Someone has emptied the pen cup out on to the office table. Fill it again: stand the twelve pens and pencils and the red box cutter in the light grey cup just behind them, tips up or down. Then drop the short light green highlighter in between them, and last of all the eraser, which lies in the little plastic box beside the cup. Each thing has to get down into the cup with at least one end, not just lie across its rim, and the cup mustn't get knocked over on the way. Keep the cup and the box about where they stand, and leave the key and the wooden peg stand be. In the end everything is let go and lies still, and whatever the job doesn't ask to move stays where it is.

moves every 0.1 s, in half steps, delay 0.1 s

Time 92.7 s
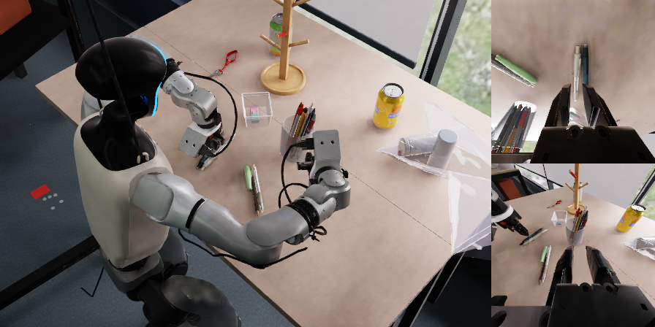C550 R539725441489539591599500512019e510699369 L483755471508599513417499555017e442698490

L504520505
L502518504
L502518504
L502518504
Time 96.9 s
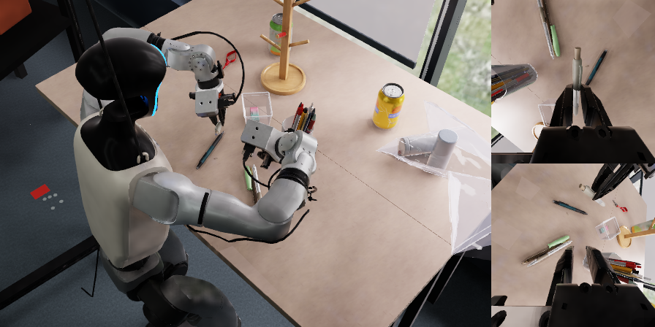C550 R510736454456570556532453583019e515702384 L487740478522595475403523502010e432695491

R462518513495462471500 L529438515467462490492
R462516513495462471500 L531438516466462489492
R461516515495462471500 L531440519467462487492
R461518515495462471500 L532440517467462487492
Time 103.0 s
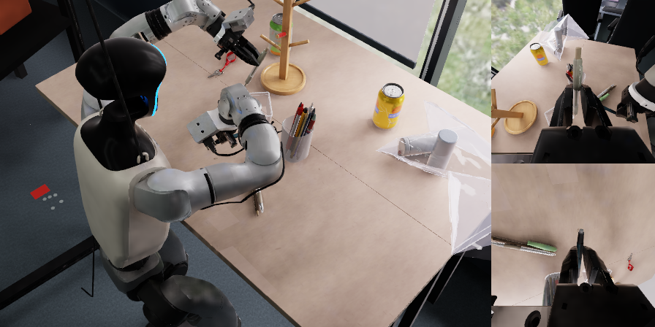C550 R488742465476595521452469582008e511698411 L508708492577551461455500411010e436693491

R530456493505538529492
R530456493507538530492 L521502489494496495492
R530456493507538530492 L541504476489492491492
R530458493505536529492 L559504462482486484492
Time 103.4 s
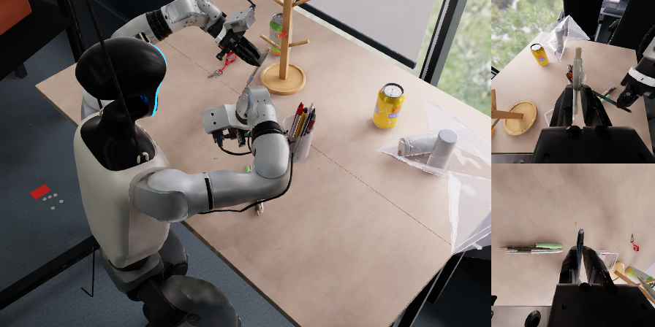C550 R494736463468590530478462590008e513697404 L510708492578549462457499410010e437694491

R529458495506534528492 L567504459481484483492
R521468499506524522492 L551500466484488485492
R525468497506526522492 L554492466484488485492
R528466496506530522492e502488474 L560488465483484482491
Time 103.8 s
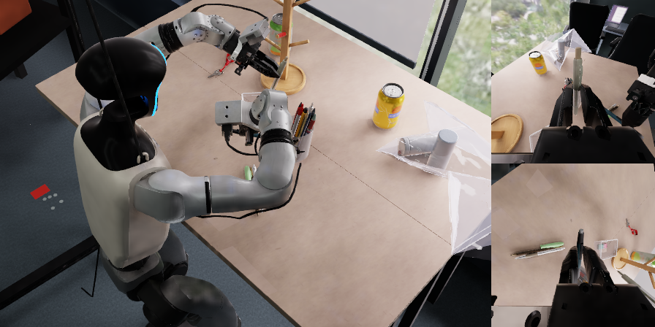C550 R499731462462584538500459591008e515697398 L520710485585539465464493407010e443699489

R526470495505526519492e503486477 L551490466487488485491
R525470497504526521492 L543498477488488486491
R529470495504530524492 L539508479490490487491
R540462493506538528492 L532530474492494491506
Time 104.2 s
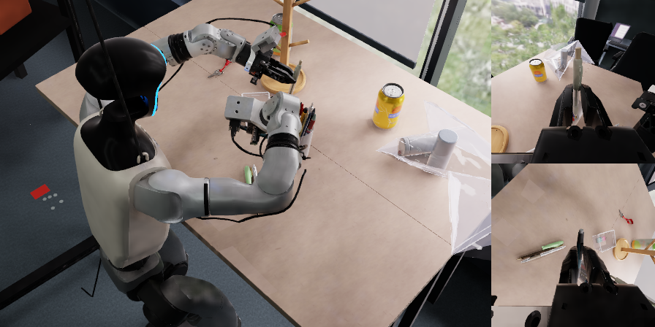C550 R504727461459580545518459589008e515695394 L529711480590529468471488405010e447704487

R543458493508540529492 L520546490496496495500
R539460495508538529492 L506562495
R538462494506536528492 L500574493
R528470496506526522492 L498560493
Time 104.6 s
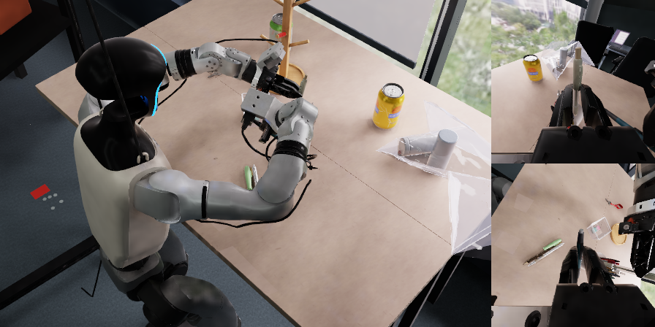C550 R512723459459572556544462581008e515695390 L532721478592526470473484405011e448710485

R532470494506528522492 L499556489505502496500
R538468494507532523492 L500562490504502498500
R546462490506538528492 L502566494
R545462491508540529492 L504556498
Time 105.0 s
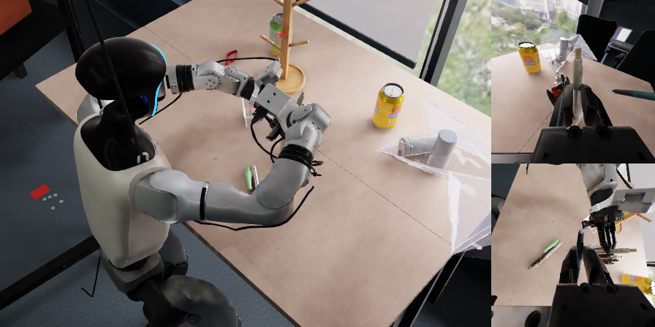C550 R518719458461567564562467572008e515694387 L531732477592525470474484405011e447716484

R547462491508540529492 L506538499506502499500
R547462491508540529492 L506528499506504499500
R547462491508540529492 L502514497504504501514
R549462489508540529492 L501508496504502501510
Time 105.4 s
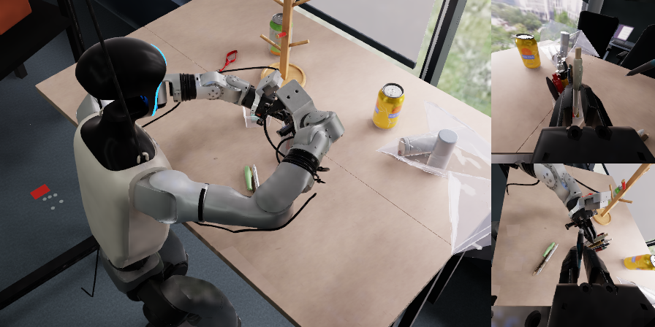C550 R526715456467559573581478554008e515693385 L532738477592525470473485405013e448719482

R549462489508540529492 L501488496503502500505e502500497
R549460489508540529492 L505474496
R546462490508538526492 L488454503506506502500
R544464489508536526492 L467442507511510506500
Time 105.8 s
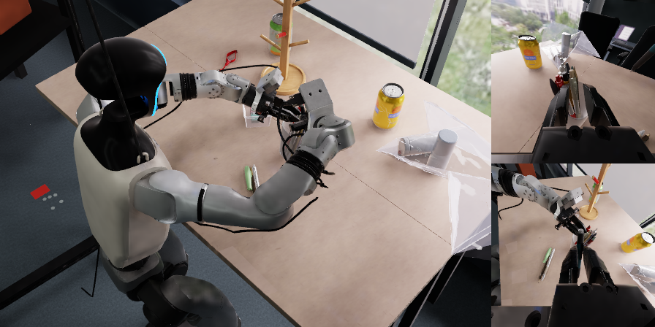C550 R535711454477553581594491533008e514692384 L532737479592526471474485405021e447719482

R532472492505526519492 L466448504510510503500
R516478495504514511492 L459460501508510503500
R506484499505506504492 L447470507506512505500
R499486502 L449474514508508503500
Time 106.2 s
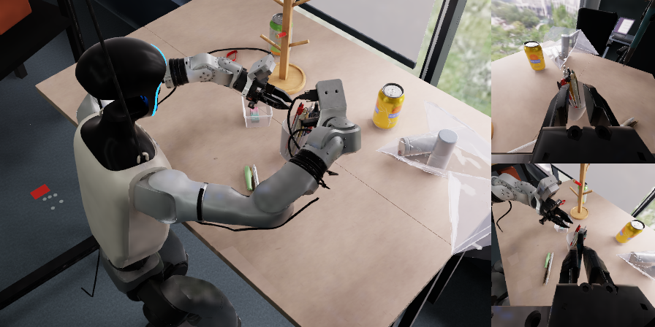C550 R540709452483551584598500519008e514691384 L525729482590530470471490405021e442714486

R499486502 L446484511506510505500
R500488500 L439490514506510505500
R498490499 L445492518506508505500
R500492500 L449494514506508505500
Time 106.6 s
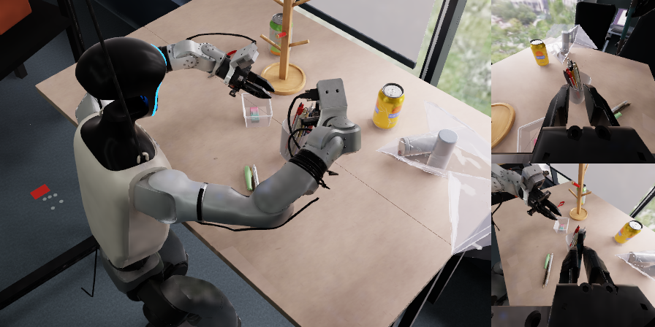C550 R540708452484550585598500518008e514691384 L515727487588535468468494405021e433710490

R500494500 L451496515506508505500
L447498522508506503500
L468496508503506500500
L474496508503506500500
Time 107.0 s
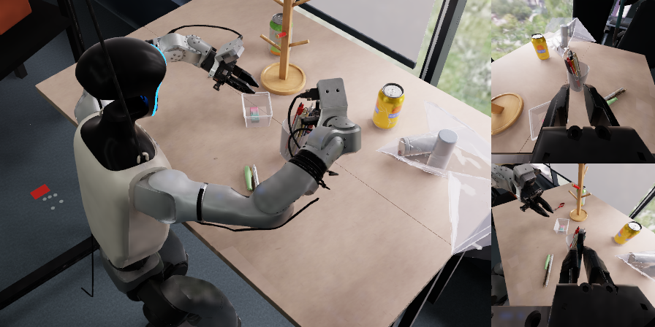C550 R540707452484549586598500518008e514691384 L506726491586539467466496406021e426708491

L477498507504506501500
L473500512504504501500
L477500510
L481500508504502501500
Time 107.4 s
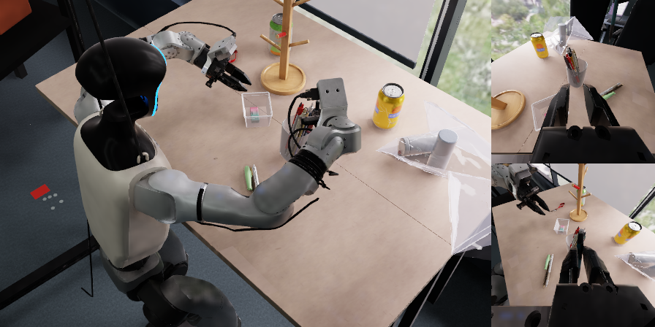C550 R540707452484549586598500518008e514691384 L502726492585540465463497407021e423707491

L484500508
L484502508504502501500
L483502509504502501500
L485500509
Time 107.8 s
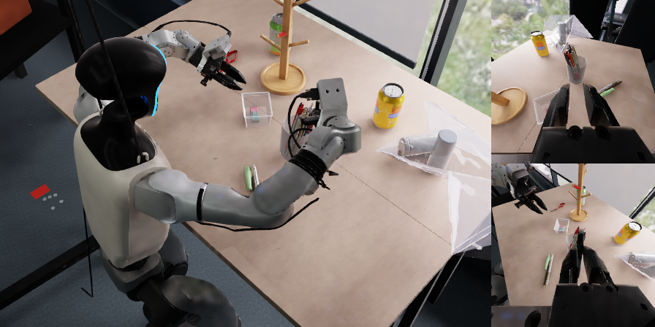C550 R540707452484549586598500518008e514691384 L499726494584540465462498407021e421706490

L491500505
L496502505
L498502503
L498502503
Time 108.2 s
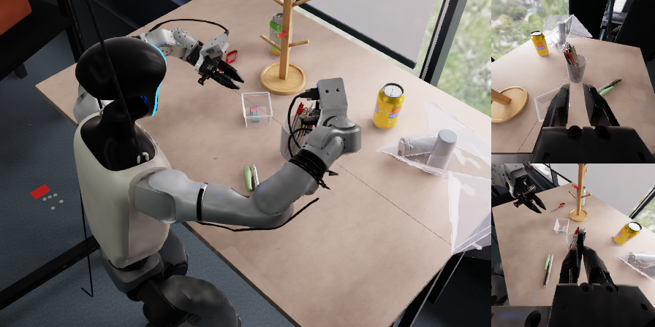C550 R540707452484549586598500518008e514691384 L498726494584541465462499408021e420705490

L498502503
L498502503
hold
hold
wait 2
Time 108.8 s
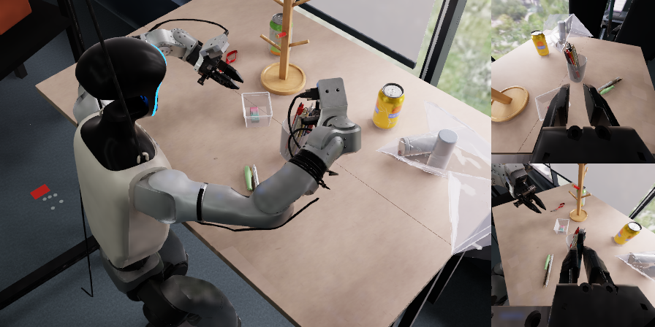C550 R540707452484549586598500518008e514691384 L497726494584541465462499408021e420705490

R496494522505502504492
R491488544511506509492
R486482565517512513492
R485480572522516517492
R488486554517512513492
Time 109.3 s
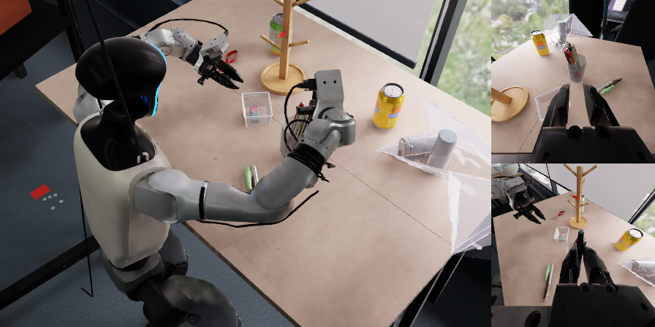C550 R538705460486542590599503514008e515692388 L497726494584541465462499408021e420705490

R486494557517512513492
R488496564517514513492
R486498555516510512492
R491504544513510510492
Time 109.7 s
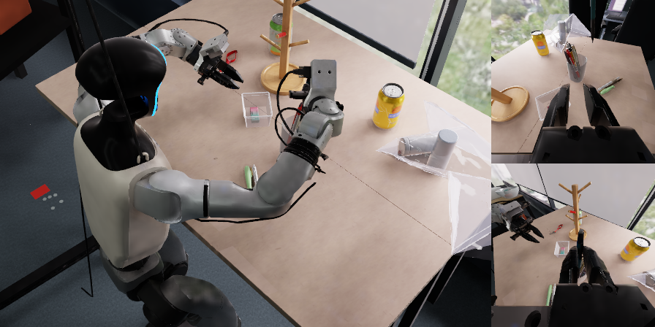C550 R536704472489531594599510508008e515696393 L497726494584541465462499408021e420705490

R495516539514510508492
R489536534510504507507
R494548521506502502500
R495562506
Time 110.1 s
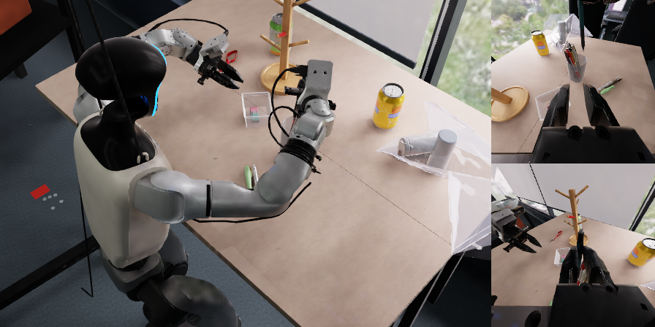C550 R535708478493525597599515504009e515701396 L497726494584541465462499408021e420705490

R492576501
R491570498
R490568500
R492574501
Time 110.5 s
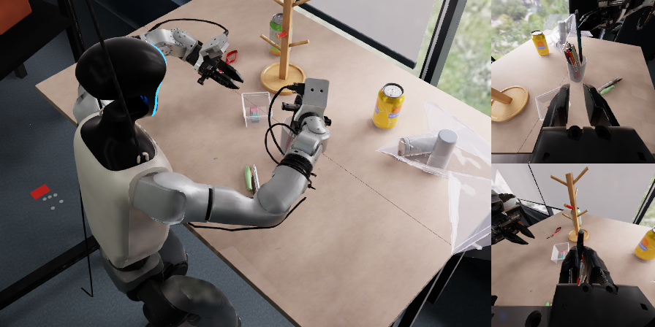C550 R534720478493524597599516503009e514708395 L497726494584541465462499408021e420705490

R493556500
R497546500 L504510475511510509492
R497544500 L507520452521520516492
R496546502 L510530435527528524500
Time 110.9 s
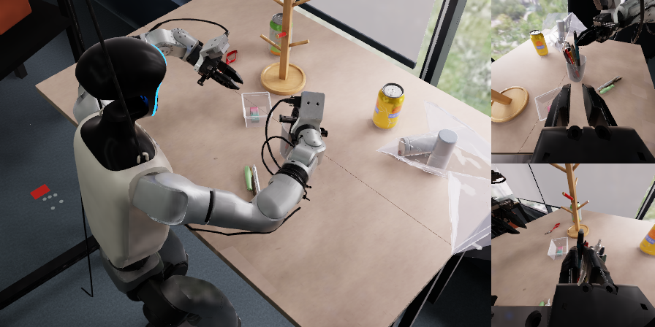C550 R533729479493523597599516503009e513712395 L498727493582544464459502409015e421705490

R494536501 L509536429529528525500
R496520499497498498514 L508538431529528525500
R496512499497498498510 L507540432529528525500
R497494500498498499506 L506538434529528525500
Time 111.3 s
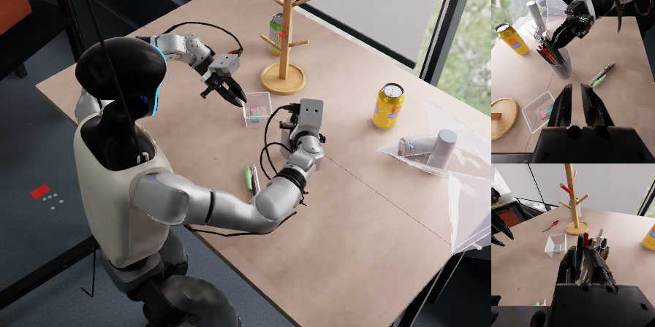C550 R533734479494523597599515503016e512715396 L500730481569560459443510418013e426704491

R499480502 L506538434530528526500
R503462480497500498500 L504536440530524523500
R509448456496504495500 L503536447529522522500
R507450452498504496500 L502530461522516517500
